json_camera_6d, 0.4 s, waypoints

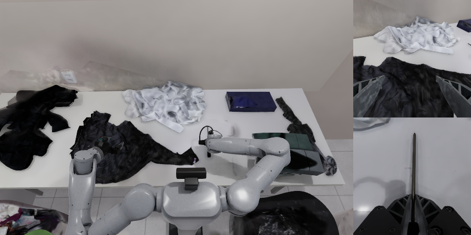R 209 164 1374, 4 10 99, 100 1 -4, 5. L -338 135 1176, 33 -31 89, 93 30 -24, 83. Camera 1247, -2 -56 -83
{"right": {"position": [0.209, 0.164, 1.374], "rotation": [0.017, -0.995, 0.096, 0.999, 0.013, -0.042], "gripper": 0.005}, "left": {"position": [-0.338, 0.135, 1.176], "rotation": [0.189, -0.903, -0.385, 0.925, 0.295, -0.239], "gripper": 0.083}}

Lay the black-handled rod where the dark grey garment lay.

{"right": {"position": [0.208, 0.125, 1.315], "rotation": [0.021, -0.994, 0.107, 0.999, 0.016, -0.040], "gripper": 0.000}, "left": {"position": [-0.338, 0.135, 1.176], "rotation": [0.189, -0.903, -0.385, 0.925, 0.295, -0.239], "gripper": 0.083}}
